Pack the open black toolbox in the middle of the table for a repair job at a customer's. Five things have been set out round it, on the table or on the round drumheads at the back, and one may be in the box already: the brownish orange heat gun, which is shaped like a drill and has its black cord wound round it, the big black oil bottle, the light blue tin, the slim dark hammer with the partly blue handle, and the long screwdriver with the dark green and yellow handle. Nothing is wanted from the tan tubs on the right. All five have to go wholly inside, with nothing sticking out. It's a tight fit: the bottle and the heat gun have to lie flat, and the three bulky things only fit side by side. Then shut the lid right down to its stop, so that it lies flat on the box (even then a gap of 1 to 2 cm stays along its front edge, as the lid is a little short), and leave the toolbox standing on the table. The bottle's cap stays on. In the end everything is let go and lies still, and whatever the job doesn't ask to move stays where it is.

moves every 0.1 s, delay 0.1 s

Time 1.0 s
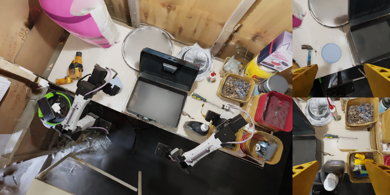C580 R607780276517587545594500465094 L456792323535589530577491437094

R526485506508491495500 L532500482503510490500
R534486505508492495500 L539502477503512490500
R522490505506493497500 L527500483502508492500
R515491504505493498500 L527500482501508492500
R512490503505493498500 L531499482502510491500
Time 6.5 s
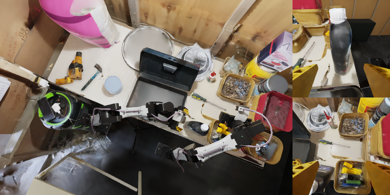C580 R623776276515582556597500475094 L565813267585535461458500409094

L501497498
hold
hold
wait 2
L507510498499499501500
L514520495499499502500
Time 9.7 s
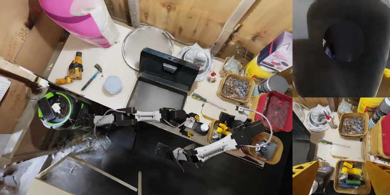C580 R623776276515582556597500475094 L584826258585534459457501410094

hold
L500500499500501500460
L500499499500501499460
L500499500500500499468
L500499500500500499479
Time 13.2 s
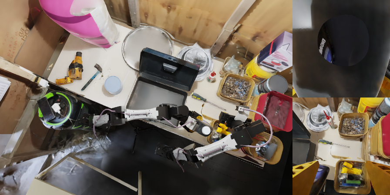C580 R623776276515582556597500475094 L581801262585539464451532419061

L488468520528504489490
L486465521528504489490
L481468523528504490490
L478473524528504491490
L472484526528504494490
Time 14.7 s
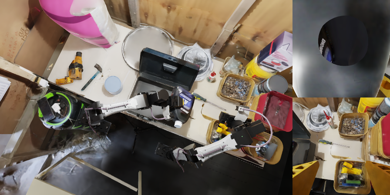C580 R623776276515582556597500475094 L552794292587549491451587492061

L474541513516504506490
L480542509512504506490
L485540506508503505490
L488536505505502504490
L488533503503501504490
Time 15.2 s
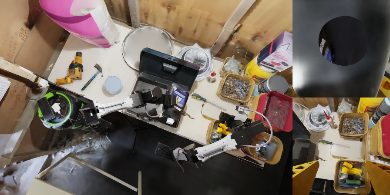C580 R623776276515582556597500475094 L545802298586551496450586510061

L489529502501501504490
L492527502501500503490
L495525502501500501490
L496526502502500500490
L495530503501500501490
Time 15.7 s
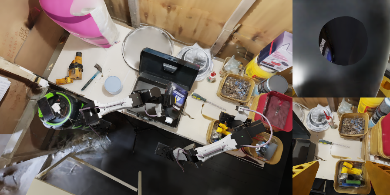C580 R623776276515582556597500475094 L545805300588548498453587515061

L494531502
L493530501499500504490
L494528500498500505490
L494528499498500505490
L494527498498500505490
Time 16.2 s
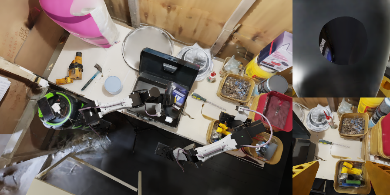C580 R623776276515582556597500475094 L545806301589545499456588517061

L494528498497500505490
L495524498498500505490
L497516499498500504490
L500509500
L501507500
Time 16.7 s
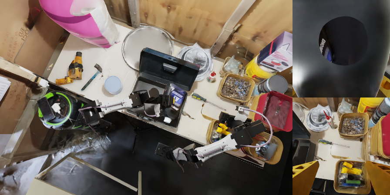C580 R623776276515582556597500475094 L543811301588548499453587516061

L501507500
L501507500
L501507500
L501506500
L501506500
L500505500
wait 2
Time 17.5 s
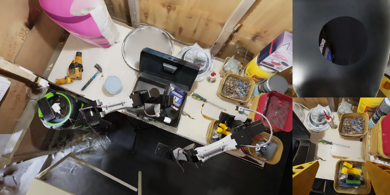C580 R623776276515582556597500475094 L543812301587550498451586516061

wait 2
L498512500499500501490
L496524501499500504490
L496532501499499504490
L498535501500499503490
L499533500
L500528500
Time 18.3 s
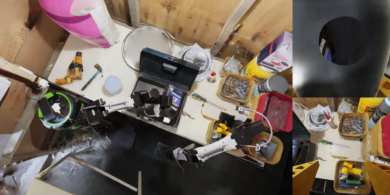C580 R623776276515582556597500475094 L542821301586552498449585515061

L500527500
L500527499
L500527498
L500526498
L500519498
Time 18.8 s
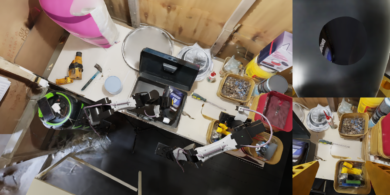C580 R623776276515582556597500475094 L543830301586551498450585515061

L500516498501499500490
L501513497
L501512497
L500514498
L499514498
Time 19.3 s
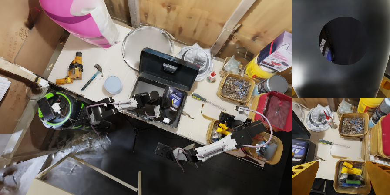C580 R623776276515582556597500475094 L544835302586551498450585515061

L500514498501499500490
L499511498
L500510498501499499490
L500510498
L500508498
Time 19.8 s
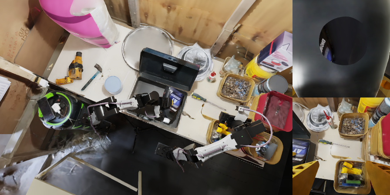C580 R623776276515582556597500475094 L544838302587549498452586516061

L499508497
L499506497
L499504497
L499504497
L499504497
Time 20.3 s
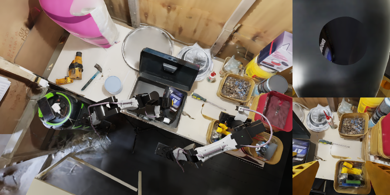C580 R623776276515582556597500475094 L545839302587549498452586516061

L499504497
L499503498
L500502499
hold
hold
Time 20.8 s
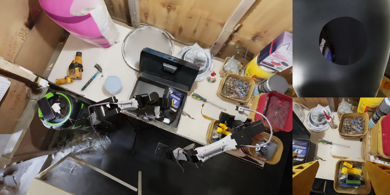C580 R623776276515582556597500475094 L544839301587549499452586516061

hold
hold
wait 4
L499501500500500500534
L499501500500500500534
L498503499500500501522
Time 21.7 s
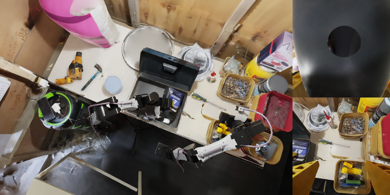C580 R623776276515582556597500475094 L545838302588547500453587517082

L497507498
L497506498
L497506499
L495505500501500505500
L492506501502500508500
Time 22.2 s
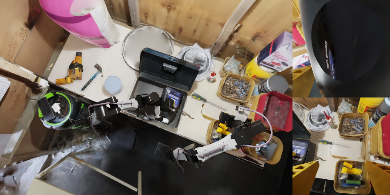C580 R623776276515582556597500475094 L545839301587549500452586516094

L490503504504500508500
L487503506506500509500
L486503509506500507500
L485502511506500505500
L484501512505499503500
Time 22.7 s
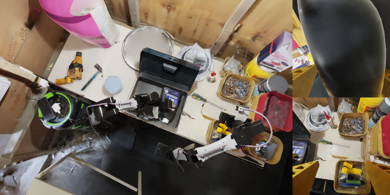C580 R623776276515582556597500475094 L541841300582557499444581517094

L480501514504499502500
L477501515504498502500
L476501515503499502500
L482501512503499501500
L484500511
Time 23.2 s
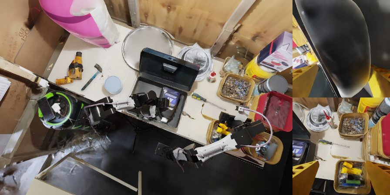C580 R623776276515582556597500475094 L535841303581559500442579519093

L484500509
L484500510
L487500508
L488500508
L487500507
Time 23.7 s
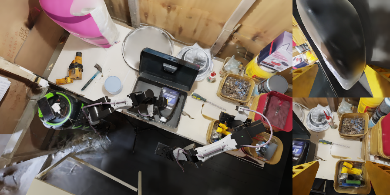C580 R623776276515582556597500475094 L532841305581559501442579519094

L486500507
L486499507
L489499505
L492499504
L493500503
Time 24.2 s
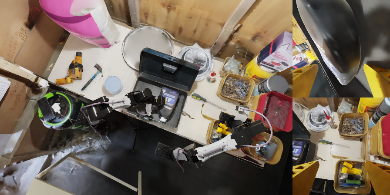C580 R623776276515582556597500475094 L529841306581559502442579519094

L494501503
L494500504
L494500504
L495500503
L497500501
hold
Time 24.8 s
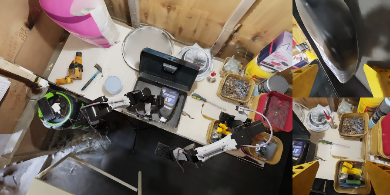C580 R623776276515582556597500475094 L528841307580559502442579520094

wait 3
L504493499
L508485498
L514484496
L521482496
L520484497
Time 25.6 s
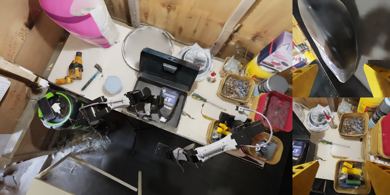C580 R623776276515582556597500475094 L528840306580560501441578520094

L518491496
L517496497
L518497497
L516499498
L517500497
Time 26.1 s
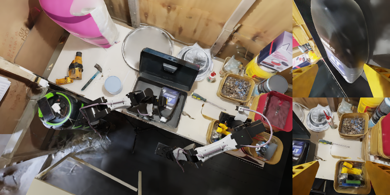C580 R623776276515582556597500475094 L531837305581559502442579521094

L518501496
L520501495
L520502495
L517503496
L514504497
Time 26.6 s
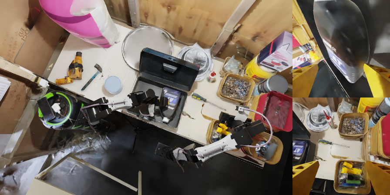C580 R623776276515582556597500475094 L534836304581558502443579522094

L512504498
L512504498
L512504498
L512504498
L509503498
L505503499
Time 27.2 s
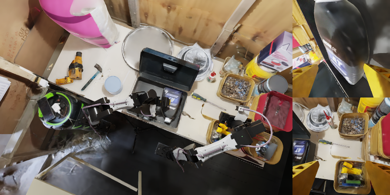C580 R623776276515582556597500475094 L536836304581559502442579521094

L502502500
L501502500
L500502500
L500502500
L499502500
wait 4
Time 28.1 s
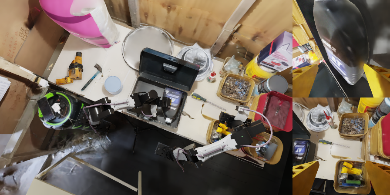C580 R623776276515582556597500475094 L537836304581559502442579520094

hold
hold
L496487505499497499500
L492474509498494497500
L489465512495489498500
L489455512493484498500
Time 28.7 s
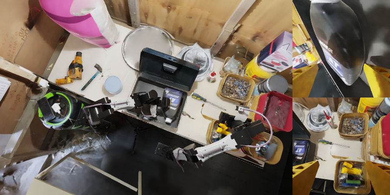C580 R623776276515582556597500475094 L535837303579562502439577517094

L488450515491480499500
L488450516490477500500
L487453516489476501500
L486455516489475501500
R498501499499500501500 L484458517489475500495
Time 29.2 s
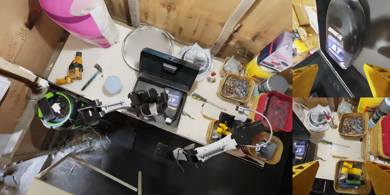C580 R623776276515582556597500475094 L529827306570571511430571492094

R496502498 L482460517489475500495
R482505498499499503460 L480464517489475500500
R467509498498498504460 L479466518489475501500
R471504498499499502462 L484471516493481498500
R466498502501498499481 L486474517495483497500
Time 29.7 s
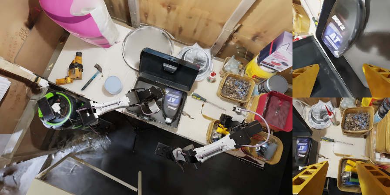C580 R618780275511584554597504475050 L522820308558580517429559462090

R462500504502498498491 L482478515494484499500
R454505504502497500500 L479478516493483500500
R467502503 L486478514497487497500
R468503503501499499500 L486479514497486497500
R465506505501499499500 L482480513495486499500
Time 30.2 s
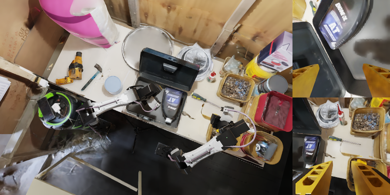C580 R605781276510582557598503479036 L517819311550584519434551446090

R457508504501498500500 L478480515494484500500
R455506503502499499500 L479479517494483499500
R456507503502499499500 L479481516494483500500
R456508502 L479482515494483500500
R458509502501500500500 L479483515494483500500
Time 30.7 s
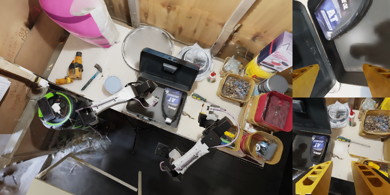C580 R587783279508580560599502484036 L509817314541590518441540430090

R459510502 L478486515494483501500
R460510501501501500500 L479487515494483501500
R460510501 L479489515494483502500
R461511501500502499500 L479491515493483502500
R463511501501503499500 L480494515493483503500
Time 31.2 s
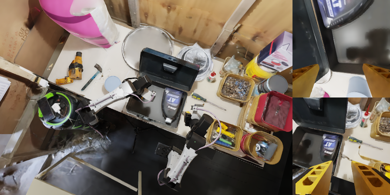C580 R568786281505578563600501491036 L501814317532593516454530416090

R466511501501504499500 L480497514492483504500
R466511501501505499500 L480499512491483504500
R467511502501505499500 L480499512492484504500
R469511502501506498500 L480498511492484504500
R470511503501506498500 L480499511491484504500
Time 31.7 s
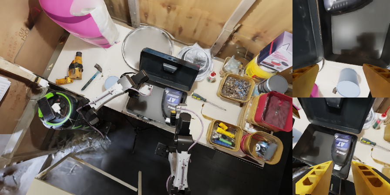C580 R548790283501576565600501497036 L493813321521597511470518406090

R470511504502507498500 L481499511491484503500
R471512505502507498500 L481499510491483503500
R470514506502506497500 L481499508491483503500
R471514506503506497500 L481499508491484503500
R470517507502506497500 L479500509493483502500
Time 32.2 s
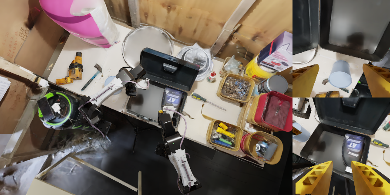C580 R531794284500574567600500500036 L485813324510599504488505401090

R470517507503505497500 L478500509494482501500
R469516507503504497500 L476500508495481501500
R469515507503504497500 L476500507496481500500
R468516508503503497500 L476501507496480500500
R468517508504503497500 L474502506496481501500
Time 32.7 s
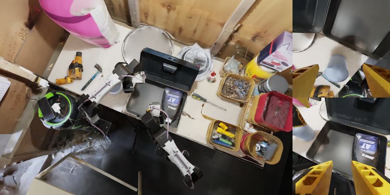C580 R515801288500574567600498502036 L478813329507600502510501400090

R468517507504502497500 L473502505496481501500
R468518507504502496500 L473502505497481501500
R467518508504501496500 L473502504497480501500
R466517509504501497500 L473502504497480501500
R466515509505500498500 L473501504498480501500
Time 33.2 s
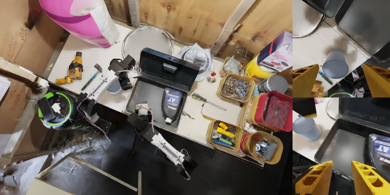C580 R499809291500573569600496504036 L471814334505600500533498405090

R464512510506500499500 L473501505498481501500
R475504508506501499500 L479500501498486501500
R474502509506501500500 L479500501498486502500
R468500511507500501500 L478501501498485502500
R459504512507499501500 L475503504498482502500
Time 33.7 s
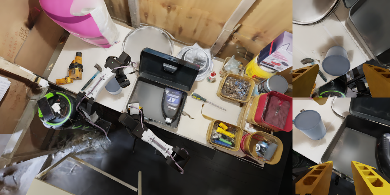C580 R487818293499571570600495507036 L466815337504600499550497414090

R470503508505499500500 L479503502498486502500
R471503509506500500500 L479505501498486502500
R466502511507500501500 L479506502498485503500
R458506511507499501500 L476507503497482503500
R471504507505499500500 L480506502498486503500
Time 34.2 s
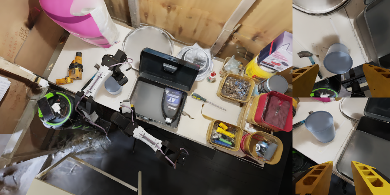C580 R474823297496569572599496510036 L461816340504600498565496424090

R473506508505499499500 L481508502497485503500
R469508512505499499500 L481510502497484503500
R463514513505498499500 L479512504496481504500
R468521516507498498500 L477514505496479504500
R472521520510498499500 L476516506496477504500
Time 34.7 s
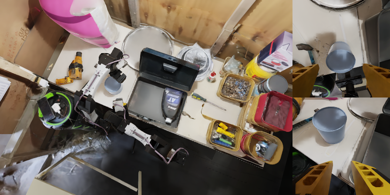C580 R462831301493567574599497512036 L456817343503600498578496437090

R481515517510499497500 L479513505496480504500
R488515517510500496500 L481513505497481504500
R491512519510500497500 L483513504497483504500
R495513518509500496500 L483511505498483503500
R500515515507501495500 L484511504498485503500
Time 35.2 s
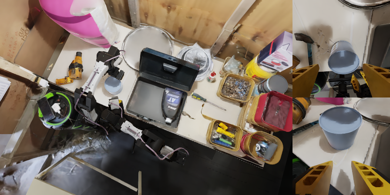C580 R453839307489559580599499514036 L452820346501600495590497456090

R502512515507501496500 L486510503498488503500
R503509515507502497500 L488509502498491503500
R504509512506502496500 L489508502499492502500
R505511510505502496500 L489507502499493502500
R505511509504502496500 L489507501499494502500
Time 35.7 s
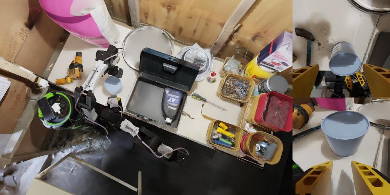C580 R450841312486552584599502515036 L450821347501600494594497467090

R505511510504502497500 L490507501499494502500
R505511510504503497500 L490508501499494502500
R506510507503503496500 L490508500498495502500
R507508504502502495500 L490507499498496503500
R506505504502502496500 L490507499498497503500
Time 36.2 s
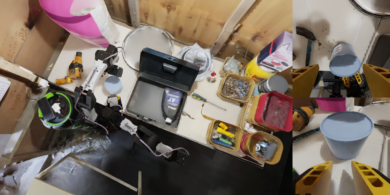C580 R449843315485549586599503515036 L450822348501600495596497471090

R506504504502502496500 L491506499499498502500
R507505503502503496500 L491505499499498502500
R506505503502503496500 L492505498
R506505502501502497500 L495503499
R504503502 L497502499
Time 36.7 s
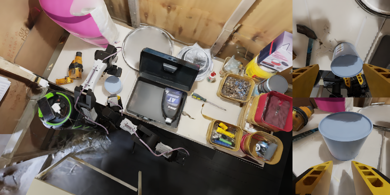C580 R450844315487548587599501514036 L448823348499600493596499473090

R502501501
hold
hold
hold
hold
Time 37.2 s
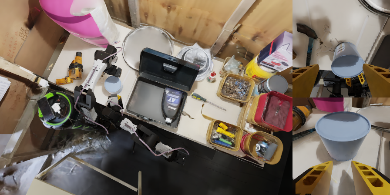C580 R451844316489547587599499513036 L447824348499600493596499473090

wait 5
R500509503503500500500 L500502500499496500500
R500516506506500501500 L500506501497492500500
R503523508506500498500 L500513502495486500500
R505525509505501496500 L501520503492482500500
R504515512503501496500 L502524503491480499500
R503507513502501497500 L503524503491480499500
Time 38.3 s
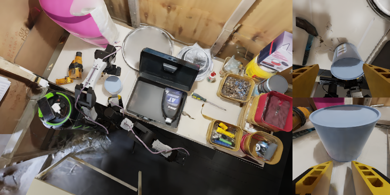C580 R450851318487541590599501514036 L446827349498599489599501486090

R500498514 L505522502493482498500
R497496515 L506520500494485498500
R496497514 L506519498495488498500
R495497511 L505516497495492498500
R495497509 L505514496495493498500
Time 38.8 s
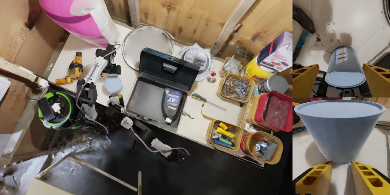C580 R452853321489540591599498513036 L446834350500599484600501505090

R495497508 L505514494495494498500
R495497508 L505513494495495498500
R495497507 L505511492496497498500
R495497507 L505510491497498498500
R496496506 L505508491497499498500
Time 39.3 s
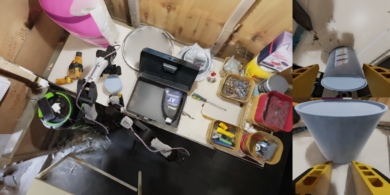C580 R451853322489539591599498513036 L446837349501598482599501510090

R497495504 L506503494498499498500
R498495503 L506500495
R499496502 L506499495
R499496502 L505499495
R500496501 L505499495
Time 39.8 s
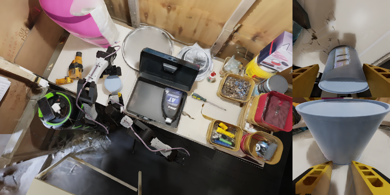C580 R451853323488540591599498514036 L446839348501598481599501512090

R500496501 L504499496
R500496501 L503499498
R500496501 L503499499
R500497500 L502499499
R500497500 L502499499
